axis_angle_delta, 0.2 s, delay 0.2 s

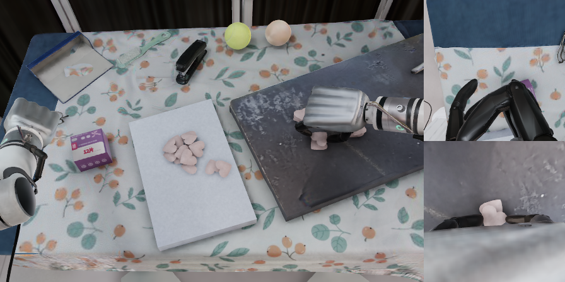R 437 -135 46, -8 10 -99, 28 96 7, 30, tips -13 96 121, -24 123 139, -27 82 85, -45 82 84, -55 84 62. L 371 417 105, -13 11 -99, 99 -2 -13, 52, tips 31 87 124, 48 130 135, 39 81 78, 58 80 75, 65 81 53. Camera 21 16 740, 50 8 -86, 4 -100 -7

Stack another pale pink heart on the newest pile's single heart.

right position: -0.2 -0.1 -0.4; gripper: 3.0; thumb: 0.0 0.0 0.1; index: 0.0 0.0 0.0; middle: 0.0 0.0 0.0; ring: 0.0 0.0 0.0; little: 0.0 0.0 0.0
left position: 0.0 0.0 0.0; rotation: 0.24 -0.08 -0.97 0.1; gripper: 5.5; thumb: 0.0 0.0 0.0; index: 0.0 0.0 0.0
